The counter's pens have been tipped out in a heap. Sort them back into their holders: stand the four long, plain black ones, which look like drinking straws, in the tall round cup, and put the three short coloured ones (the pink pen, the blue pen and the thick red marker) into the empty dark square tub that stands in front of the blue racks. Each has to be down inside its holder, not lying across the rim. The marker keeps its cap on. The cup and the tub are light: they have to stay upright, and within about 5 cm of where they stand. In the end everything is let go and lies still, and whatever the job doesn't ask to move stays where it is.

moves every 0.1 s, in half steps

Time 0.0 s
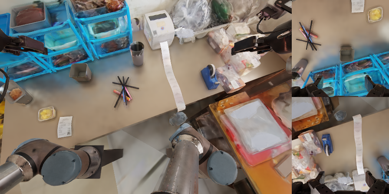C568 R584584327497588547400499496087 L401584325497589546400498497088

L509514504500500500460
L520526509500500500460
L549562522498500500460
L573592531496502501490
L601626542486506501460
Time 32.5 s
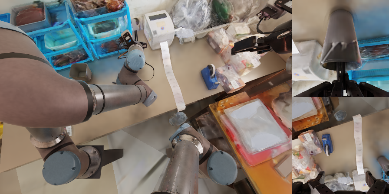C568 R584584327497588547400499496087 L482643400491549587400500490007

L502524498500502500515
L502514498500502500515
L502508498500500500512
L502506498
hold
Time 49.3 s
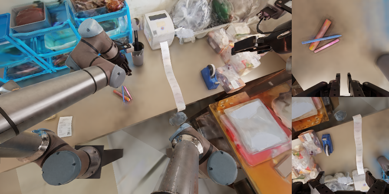C568 R584584327497588547400499496087 L475652347533594500502499600017

L467530419510632557500
L466532423520632553500
L466534425526632552500
L466540425533630547500
L466544427539630544500
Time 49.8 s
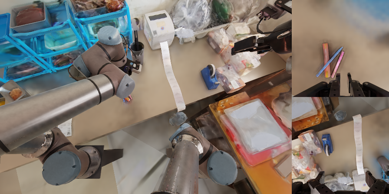C568 R584584327497588547400499496087 L470657335503600499565499576017

L463556419545626536500
L462566413548622530500
L463578417540598521500
L465584421531574515500
L473574442520548509500
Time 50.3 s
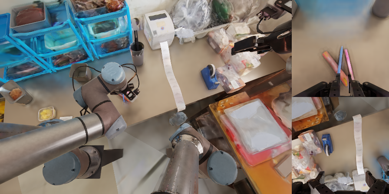C568 R584584327497588547400499496087 L465668323494598521596500528017

L483562460511528504500
L490542477506514501500
L494524489502506500500
L497514494
L500506498
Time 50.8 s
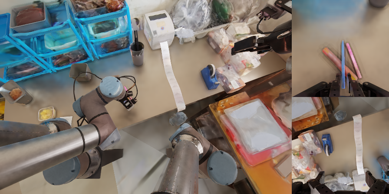C568 R584584327497588547400499496087 L463674319495597525598500520017

hold
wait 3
L502508491
L503516483
L503530485
L502540487
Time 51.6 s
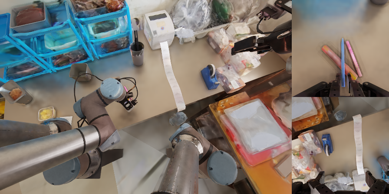C568 R584584327497588547400499496087 L463676318495597525598500520017

L501536492
L499530496
L500518498
L500510500
L500506500
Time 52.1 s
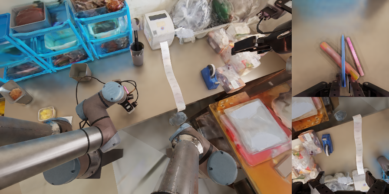C568 R584584327497588547400499496087 L464680317495597525598500520017

hold
hold
hold
hold
hold
L500498502502500502483
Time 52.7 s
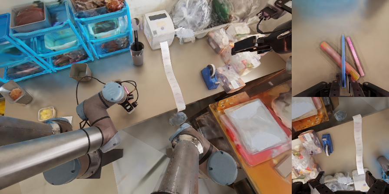C568 R584584327497588547400499496087 L464681317495597525598500520017

L500498502502500502483
L500498500502500500483
hold
L500498500500500500490
L500500500500500500494
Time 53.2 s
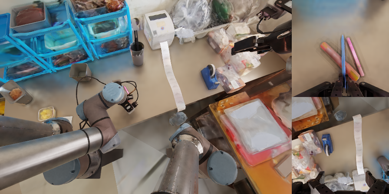C568 R584584327497588547400499496087 L463681317494596526598500520006

L498484502500500500494
L496468503500500500494
L476434515500496500494
L456404526
L422384543493470497494
L396374556487448496494
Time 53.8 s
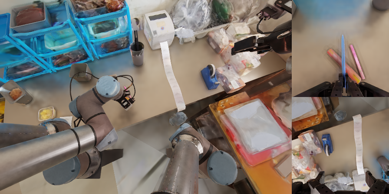C568 R584584327497588547400499496087 L459671320493597525597500524006

L383382562480416491494
L379394563475394486494
L383410560474378480494
L389422559473370476494
L393434558477364472494
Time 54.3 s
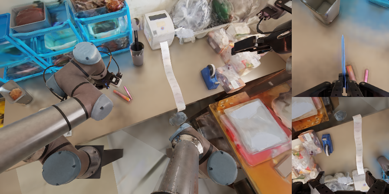C568 R584584327497588547400499496087 L441655329492599509571499570006

L395438558478362467494
L395444560483362464494
L395446562487360462494
L396448564493360461494
L396450566499360460494
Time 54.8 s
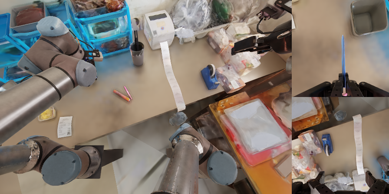C568 R584584327497588547400499496087 L426647338508600500506499600006

L395452568505362460494
L395454572511362461494
L393456572517362462494
L394456574522362465494
L390458575527362469494
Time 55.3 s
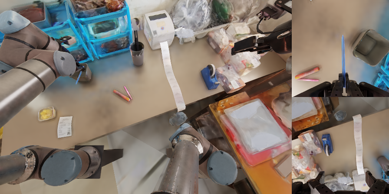C568 R584584327497588547400499496087 L410640349521596518438499578006

L388458575529362472494
L379456585533368478494
L369454595533374482494
L377458596528400489494
L387464596521424492494
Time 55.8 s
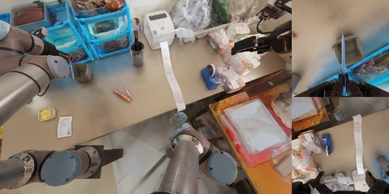C568 R584584327497588547400499496087 L392634362510589544403499523006

L417474580513452496494
L441482566508472497494
L465490543504484499494
L481494528502492500494
L489498516
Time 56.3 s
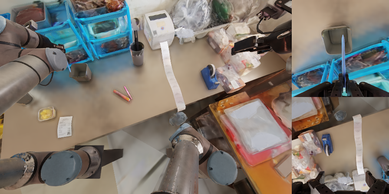C568 R584584327497588547400499496087 L384631371503587549400500507006

L494498509
L497500505
L496500503
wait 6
L504502509502500500494
L508504519
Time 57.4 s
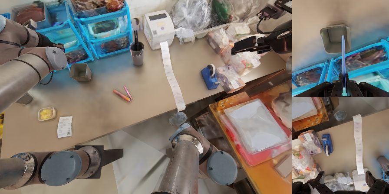C568 R584584327497588547400499496087 L383631372503587550400500506006

L507532515514496499494
L506558509526492499494
L502596500528490499494
L501624492526490499494
L500626490518492499494
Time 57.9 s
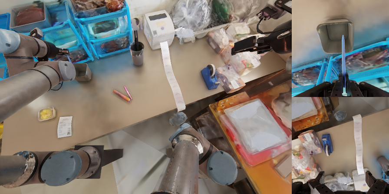C568 R584584327497588547400499496087 L384641374501581559400500503006

L500622490510496500494
L501598492
L499576494
L499552496500500500516
L500536498500500500516
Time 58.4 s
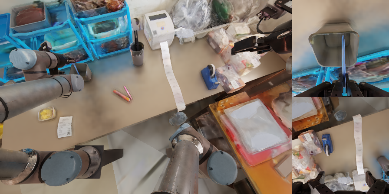C568 R584584327497588547400499496087 L384654373501578562400500501007

L500522498500500500516
L500514498500500500516
L500508498500500500513
L502504498
hold
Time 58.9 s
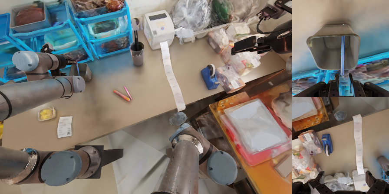C568 R584584327497588547400499496087 L384656373501578562400500501022

hold
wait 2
L503492485
L507484470
L537480436494494499500
L567478409490488500500
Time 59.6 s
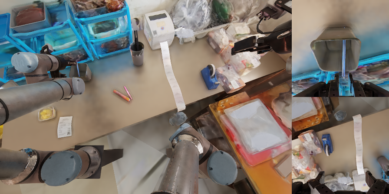C568 R584584327497588547400499496087 L385655369501579561400500501022

L604490391471468497517
L631502383454448494517
L648516386439432489517
L657526390428420485517
L661532399425414477510
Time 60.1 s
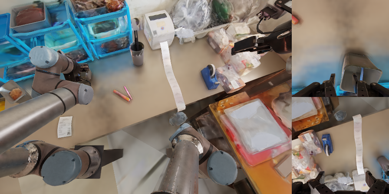C568 R584584327497588547400499496087 L405657353492592538403503474039

L664536405424410471500
L665544411426408463500
L668550416427408456500
L673564422434412451500
L676574427442416450500
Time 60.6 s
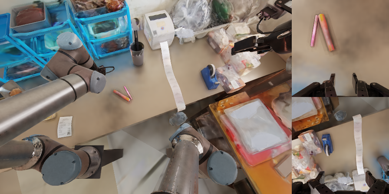C568 R584584327497588547400499496087 L430665339504600499427502432039

L658584439456434459500
L637590450470452469500
L597580464480470479500
L563568476490484488500
L536546485495492493500
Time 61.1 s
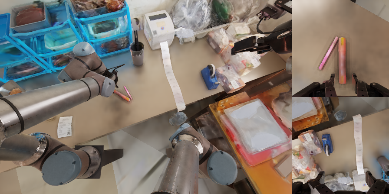C568 R584584327497588547400499496087 L449677333521597487445500416039

L519528492
L509514496
L504506499
hold
hold
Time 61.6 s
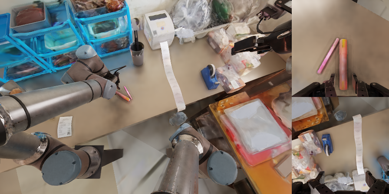C568 R584584327497588547400499496087 L451679332522597486446500416039

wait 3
L500512500
L500522500
L500532500
L498538500
L498532500
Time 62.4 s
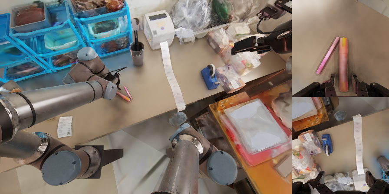C568 R584584327497588547400499496087 L451683332522597486446500416039

L498524500
L498516500
L500508500
L500504500
hold
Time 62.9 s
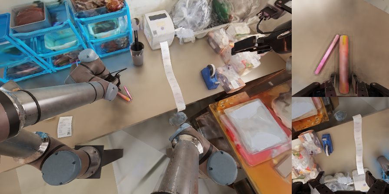C568 R584584327497588547400499496087 L451685332522597486446500416039

hold
hold
L500502498500500502461
L500502498498500502461
L500502500498500502461
hold
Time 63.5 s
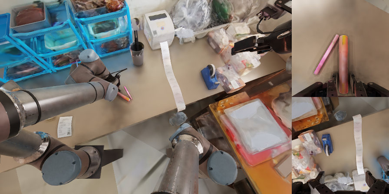C568 R584584327497588547400499496087 L450685332522597486446500416025

L500500500500500500469
L500498502500500500482
L498482502500500500482
L496466503500500500482
L479428510
L460394517
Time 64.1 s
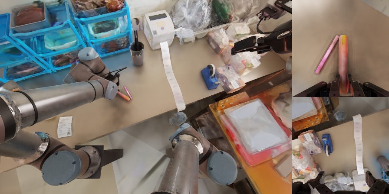C568 R584584327497588547400499496087 L450682332521597485446499416019

L425366532502514500490
L394348544502528500490
L370350554512548512490
L353356561522562522490
L351374564539568538490
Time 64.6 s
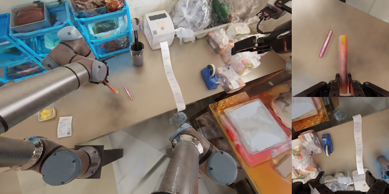C568 R584584327497588547400499496087 L434661339515598487433500426019

L351388566555570547490
L356402569568570551490
L360410570578568551490
L363418572584566548490
L365422573589566543490
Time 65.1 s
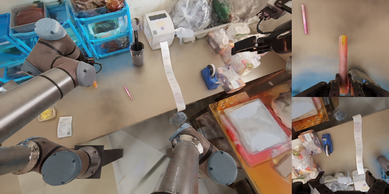C568 R584584327497588547400499496087 L413647350491597521410502456019

L364426578592562538490
L361428582593558532490
L372436580578546524490
L382442578562534517490
L412460565541522511490
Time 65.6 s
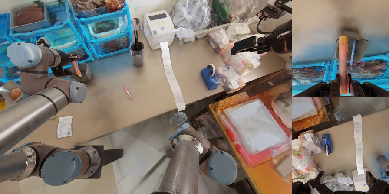C568 R584584327497588547400499496087 L394637363490577562402501483018

L436472552524512508490
L462484535513506504490
L478490522507504503490
L490494512
L495498505
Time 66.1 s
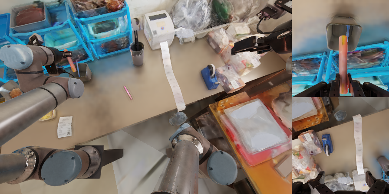C568 R584584327497588547400499496087 L388635368491572569401500487018

hold
hold
hold
hold
hold
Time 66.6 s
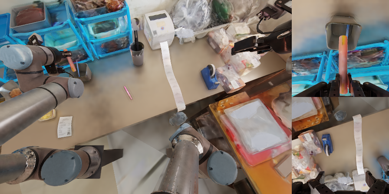C568 R584584327497588547400499496087 L388634369491572569401500487018

hold
L498504509
L497506519502500500490
L497534517513500502490
L498558511523500502490
L498594502527500503490
L499622494525500504490
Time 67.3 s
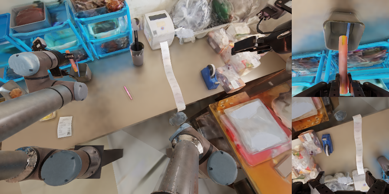C568 R584584327497588547400499496087 L387641371491566574401500487018

L501624492519500503490
L501618492510500500490
L501594492
L499574494
L499550496500500500517
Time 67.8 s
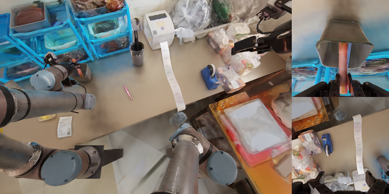C568 R584584327497588547400499496087 L387656370490562578401500487018

L500534498500500500517
L500520498500498500517
L500512500500500500517
L500506500500500500517
hold
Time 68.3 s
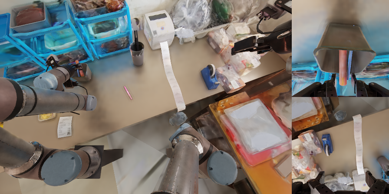C568 R584584327497588547400499496087 L387660370490562578401500487035

hold
hold
hold
L503492485
L507486472
